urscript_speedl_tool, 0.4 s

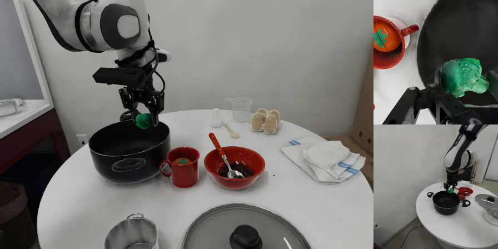R -138 277 641, -1 100 4, -90 -3 44, 59. Camera 429, -3 42 91, 100 6 0

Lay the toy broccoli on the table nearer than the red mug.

speedl(in_tool([0.117, -0.084, -0.021, -0.03, 0.02, -0.44]), a=5)
rq_move(198)
